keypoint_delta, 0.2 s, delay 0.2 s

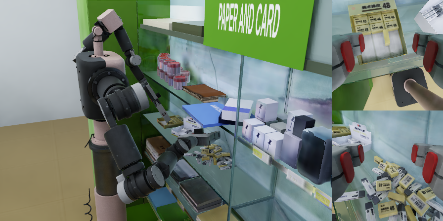R 205 637 1388, 35 29 89, 94 -15 -32, 106. L 2 690 1758, 51 86 2, 15 -7 -99, 106. Camera 744, 0 34 94, 100 0 0

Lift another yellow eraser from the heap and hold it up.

R503503502532501485464509510 L500500500500500500500501500
